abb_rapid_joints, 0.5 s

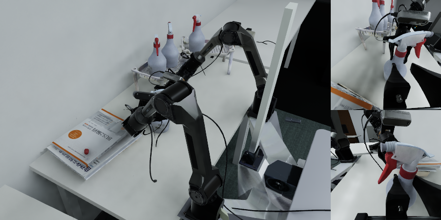R joints 15 121 -61 -86 -67 36, 340 2 121, 5 96 -28, 100 -5 1, 35. L joints -8 109 -50 85 -61 -42, 329 49 134, 23 -90 -36, -97 -25 2, 38. Camera -174 795 834, 41 -67 -62, -85 -52 0
T_ROB_R: MoveAbsJ [15.3,121.2,-61.2,-86.3,-66.8,35.7], vmax, fine, tool0;
T_ROB_R: g_MoveTo 35.1;
T_ROB_L: MoveAbsJ [-8.5,108.6,-50.0,85.1,-60.9,-42.3], vmax, fine, tool0;
T_ROB_L: g_MoveTo 38.3;

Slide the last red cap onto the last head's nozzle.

T_ROB_R: MoveAbsJ [15.6,120.7,-60.9,-86.6,-65.3,36.7], vmax, fine, tool0;
T_ROB_R: g_MoveTo 0.0;
T_ROB_L: MoveAbsJ [-6.8,100.6,-46.3,77.9,-42.7,-29.0], vmax, fine, tool0;
T_ROB_L: g_MoveTo 37.4;
